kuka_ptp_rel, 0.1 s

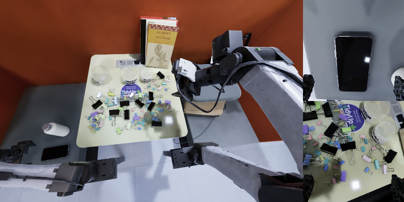R joints -4 73 66 -61 -34 -73, 281 -156 491, 35 53 -77, 93 -32 20, 93. L joints 75 157 100 -34 0 -17, 115 660 102, 0 -1 -100, 100 3 0, 94. Camera 50 0 851, 41 -11 -90, -13 -99 6

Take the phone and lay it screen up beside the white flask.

R: GRIP(94.0)
L: PTP_REL {A1 0.02, A2 -0.09, A3 0.01, A4 -0.08, A5 -0.04, A6 -0.03}
L: GRIP(94.0)
